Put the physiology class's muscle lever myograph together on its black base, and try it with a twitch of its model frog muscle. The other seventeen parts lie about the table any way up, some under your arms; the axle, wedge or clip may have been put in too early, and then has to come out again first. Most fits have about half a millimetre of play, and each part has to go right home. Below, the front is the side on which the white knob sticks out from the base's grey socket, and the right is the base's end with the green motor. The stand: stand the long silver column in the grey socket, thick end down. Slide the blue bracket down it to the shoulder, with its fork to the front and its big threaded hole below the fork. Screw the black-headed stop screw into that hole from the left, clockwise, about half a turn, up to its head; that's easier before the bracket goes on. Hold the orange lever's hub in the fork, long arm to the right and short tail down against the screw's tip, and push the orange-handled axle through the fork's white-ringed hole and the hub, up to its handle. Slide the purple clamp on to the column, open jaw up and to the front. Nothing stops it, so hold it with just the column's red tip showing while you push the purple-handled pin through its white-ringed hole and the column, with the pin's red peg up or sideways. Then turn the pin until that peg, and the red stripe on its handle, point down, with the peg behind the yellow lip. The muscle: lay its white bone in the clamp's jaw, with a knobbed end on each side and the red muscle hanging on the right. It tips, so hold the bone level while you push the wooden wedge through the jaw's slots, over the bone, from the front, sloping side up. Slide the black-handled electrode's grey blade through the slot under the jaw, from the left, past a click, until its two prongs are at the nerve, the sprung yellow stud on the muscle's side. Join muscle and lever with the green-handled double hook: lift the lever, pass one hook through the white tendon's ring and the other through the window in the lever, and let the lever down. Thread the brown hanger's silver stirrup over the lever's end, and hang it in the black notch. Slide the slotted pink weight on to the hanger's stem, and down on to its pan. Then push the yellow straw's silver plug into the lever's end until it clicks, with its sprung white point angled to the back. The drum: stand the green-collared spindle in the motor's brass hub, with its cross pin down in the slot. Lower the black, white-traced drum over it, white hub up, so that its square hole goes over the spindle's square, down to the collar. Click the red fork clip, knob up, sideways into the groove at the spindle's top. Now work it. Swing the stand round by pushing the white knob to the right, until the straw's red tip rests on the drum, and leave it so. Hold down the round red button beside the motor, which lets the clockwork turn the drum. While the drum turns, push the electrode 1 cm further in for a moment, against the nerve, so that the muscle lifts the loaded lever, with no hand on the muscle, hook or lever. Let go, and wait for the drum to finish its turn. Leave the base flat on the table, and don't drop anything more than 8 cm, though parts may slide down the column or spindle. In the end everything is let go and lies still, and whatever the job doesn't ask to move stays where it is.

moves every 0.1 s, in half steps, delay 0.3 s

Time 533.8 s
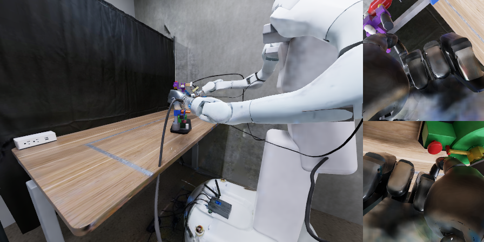C515 R504547530465586464571500430000e644491522 L497510431518501598403516518000e581498308

R499496503
R501496502
hold
hold
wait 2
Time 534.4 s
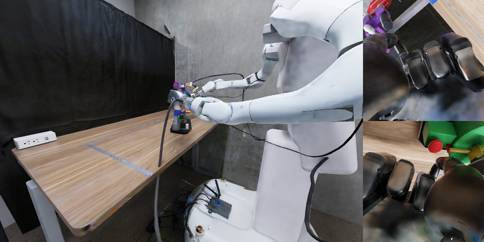C515 R504547531465586464571500430000e644490522 L497510431518501598403516517000e581497307

R508488525499500503500 L484496477495496499500
R519476551499500505500 L469492453491490496500
R522474568499502505500 L465488446491488496500
R515482549499502505500 L476488461493492497500
R516500535500502500540 L484494470498500501540
R520512525501500497540 L489500474505506504540
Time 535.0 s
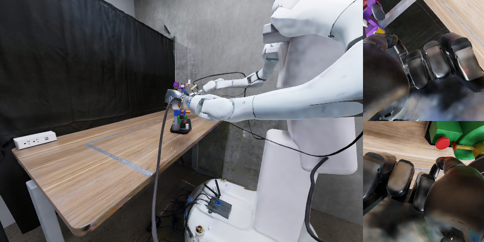C515 R507543538463585463571501430000e646488523 L492510424512505599403520511000e582494305

R519514524502500496540 L487506475505506504540
R517512520501500497524 L488506479504504502524
R514510515501500497515 L492504484504504502515
R511508514501500497505 L493502485503504501505
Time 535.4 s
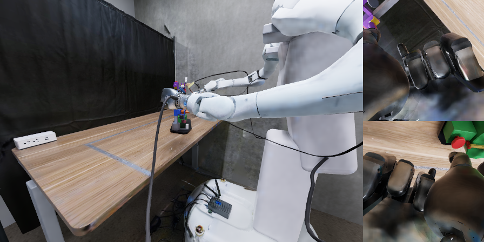C515 R510544544463585464571501430044e648486524 L489510419514504599403518513044e582492303

R509508511 L495502487
R509506511 L494502490501504502500
R509506511501500497500 L497502490502504503500
R507506512 L495502491
